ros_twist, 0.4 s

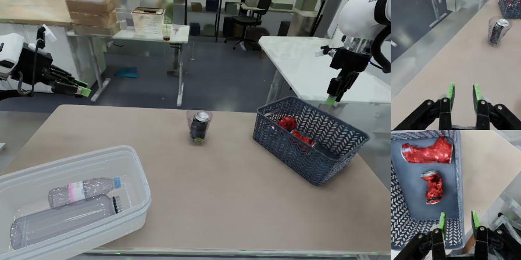R 564 -477 188, -1 1 -100, 57 -82 -1, 43. L 502 336 220, 42 -68 -60, -85 -52 0, 34. Camera -88 35 552, 78 -5 -62, -2 -100 6

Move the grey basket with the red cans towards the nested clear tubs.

right_twist: {linear: {x: 0.005, y: -0.013, z: 0.000}, angular: {x: -0.01, y: 0.00, z: -0.01}}
right_gripper: {position: 0.044}
left_twist: {linear: {x: 0.000, y: 0.000, z: 0.000}, angular: {x: 0.00, y: 0.00, z: 0.00}}
left_gripper: {position: 0.034}
